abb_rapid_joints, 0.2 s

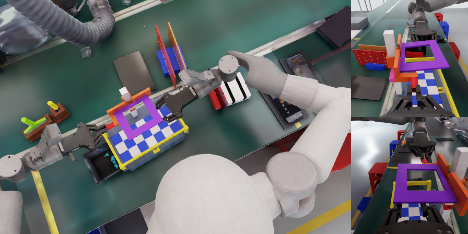R joints 57 63 -72 -105 66 -2 55, 339 -16 235, -12 98 -18, 99 12 0, 33. L joints -54 78 65 -102 -68 -1 -62, 367 157 241, 11 -96 -26, -99 -12 1, 7. Camera 90 43 1037, 26 -12 -96, -42 -91 0
T_ROB_R: MoveAbsJ [57.5,63.5,-72.1,-105.0,66.2,-2.0,54.6], vmax, fine, tool0;
T_ROB_R: g_MoveTo 32.8;
T_ROB_L: MoveAbsJ [-54.3,78.3,64.6,-102.0,-68.5,-0.7,-62.0], vmax, fine, tool0;
T_ROB_L: g_MoveTo 6.6;

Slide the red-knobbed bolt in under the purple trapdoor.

T_ROB_R: MoveAbsJ [57.0,63.7,-72.3,-104.7,66.1,-2.7,54.5], vmax, fine, tool0;
T_ROB_R: g_MoveTo 66.2;
T_ROB_L: MoveAbsJ [-54.9,79.7,64.1,-101.2,-69.4,-0.6,-64.2], vmax, fine, tool0;
T_ROB_L: g_MoveTo 49.3;
